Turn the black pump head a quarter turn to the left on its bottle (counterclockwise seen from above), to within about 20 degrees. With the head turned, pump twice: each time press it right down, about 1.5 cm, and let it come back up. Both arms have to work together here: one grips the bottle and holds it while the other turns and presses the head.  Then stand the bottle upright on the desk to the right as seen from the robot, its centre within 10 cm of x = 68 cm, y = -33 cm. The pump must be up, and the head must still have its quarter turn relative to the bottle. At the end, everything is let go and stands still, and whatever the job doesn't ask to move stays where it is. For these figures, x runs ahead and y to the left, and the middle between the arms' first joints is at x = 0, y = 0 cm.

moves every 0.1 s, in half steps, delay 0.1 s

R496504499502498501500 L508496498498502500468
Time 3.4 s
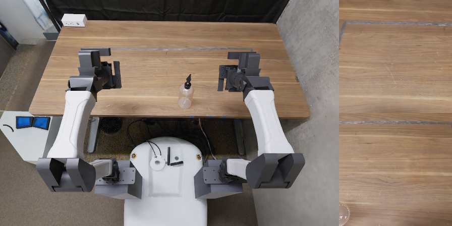C563 R564667365501572569600499500073 L440663367495562578600501505074

R493506496504498501500 L516494498498504500468
R483516490511494502500 L537488493492512502482
R473534482515490503500 L556492487487518505500
R461554474515486505500 L575498478479524507500
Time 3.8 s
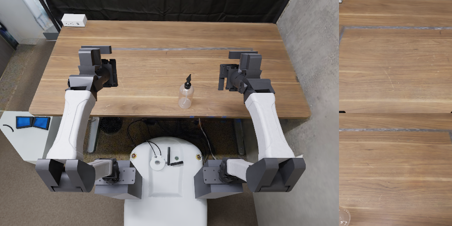C563 R564666364500567575600499501073 L445658368499559581600501500043

R453560476518484506500 L580516475471524509500
R453552482518484508500 L569534471465520510500
R452546487523484509500 L569542469464520513500
R450544487525484510500 L568540465464520515500
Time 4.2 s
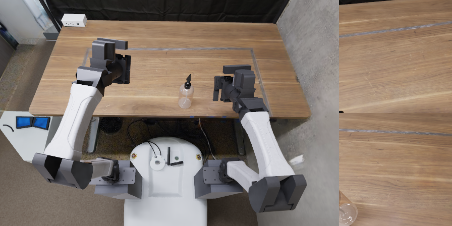C563 R558673359493559581600500508073 L459654366511563577599503484042

R449546485525484510500 L572536466466520514500
R447548484525484510500 L575534468466520514500
R447548486527484510500 L573536468466520514500
R449548485527484510500 L571538469467520516500
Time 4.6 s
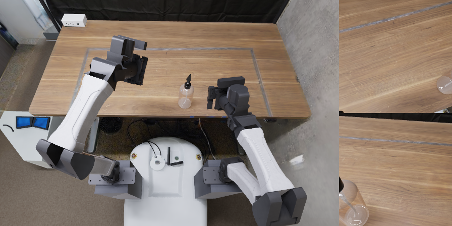C563 R551679356484546588599502517073 L474653364520569570595504469042

R450546487527486508500 L572538466467520516500
R450544489527486510500 L572538466467522518500
R451542491527488510500 L572538466467522518500
R456542498527490510500 L570540467468522520500
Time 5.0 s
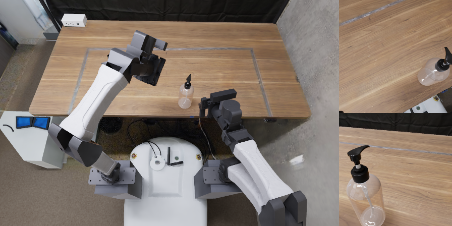C563 R542686353472532590596503528073 L488652362526575561589505455042

R460536503527492508500 L566542466468520520500
R465530508527494508500 L556542466469520518500
R475522508522496507500 L538542468471514517500
R480516513520498506500 L528542469473512517500
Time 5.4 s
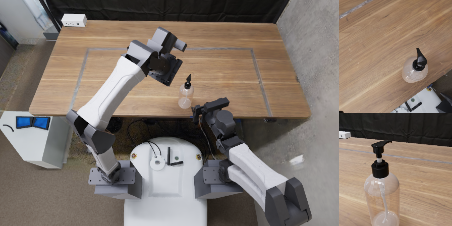C563 R535692353465521591594503535073 L500652360529580553584505446042

R485508516520498506500 L524540472475512516500
R485510516517498504500 L524540472477512514500
R488514509515498503500 L523540474477512514500
R488512503513496501500 L519540475478510513500
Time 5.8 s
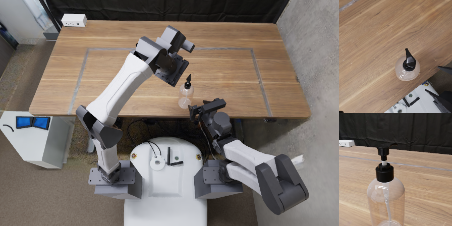C563 R532692357463512592593503536073 L504652359530582549581505442042

R492512500510496500500 L515540478480510513500
R496514499508496500500 L515540476480510513500
R495520497506496499500 L515540478480510513500
R497526497503494495500 L518538479480510513500
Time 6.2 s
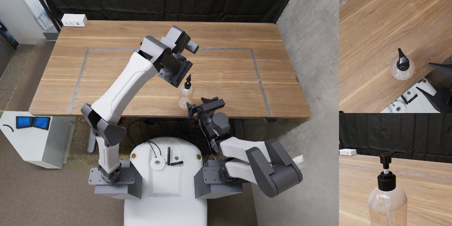C563 R531691360463505593593504537073 L506652358530583547580505440042

R498526492501496496500 L512540481480508513500
R501524487499496494500 L504540481482506512500
R503526485497496495500 L500540482482506512500
R505530485494498493500 L500540482482506512500
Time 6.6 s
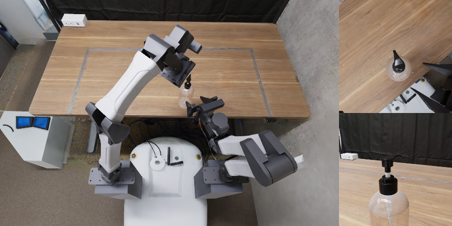C563 R530690361461502592592503538073 L508652358530584546579505439042

R502534483494496491500 L500540482484506510500
R504538483492498492500 L500538484484506510500
R505534486492498494500 L501536487486504510500
R502524491495498495500 L500532490488504509500
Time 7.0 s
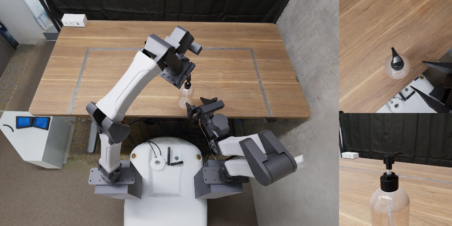C563 R531693359461504592592502539073 L508655357529586542578504438042

R501510498 L498520492493502506500
R500502500 L497506495
hold
L498496499
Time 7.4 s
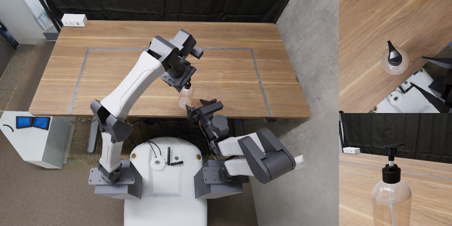C563 R530694359460505591592501540073 L508658356527588538578503437042

L498494500
L498494500
L498494500
L498494500
L500490502
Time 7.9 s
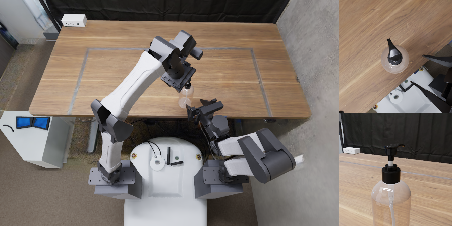C563 R530694359460505592592501540073 L508659356526589537577504437042

L500490502
L500488502
R499500502 L500490502
R496500507 L500490502
R489502515 L500490502
R483500525 L500492502
R479492534 L500494502
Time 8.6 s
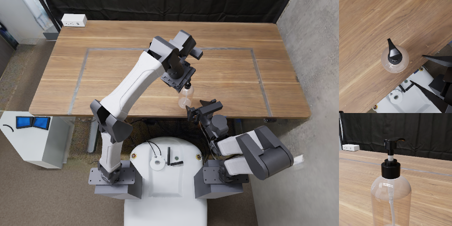C563 R530698359460510591592501540073 L508658355527588538578503437042

R473476543509498504500 L503498503
R470462554512498505500 L503500503
R467462559512498505500 L503500503
R467466559512500505500 L503500503
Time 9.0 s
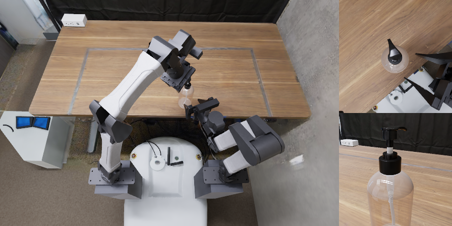C563 R528698365460510591592501540073 L508657355527588538578503437042

R470472554509500504500
R474476545507500504500
R478472536507500504500
R479476532507498504500
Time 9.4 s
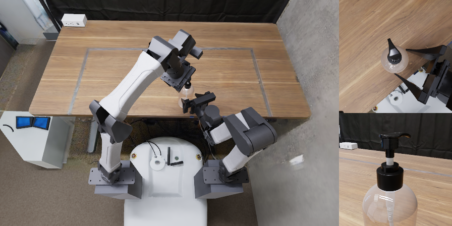C563 R525698371460508591592501540073 L508657356528588539578503437042

R480478529505500503500
R480480529
R480478529505500503500
R481486525
